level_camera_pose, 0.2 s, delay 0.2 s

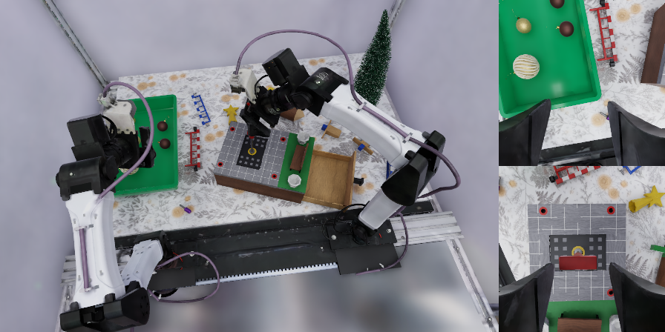R -2 625 457, -69 70 20, 25 -3 97, 62. L -303 630 370, 6 66 75, 100 -1 -7, 63. Camera 881, -2 89 46, 100 2 0
R499656364431570520525497597062 L424657342506566575600499493063

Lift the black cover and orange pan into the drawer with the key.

R499661364434572520527499596062 L425658342506566575600499492064
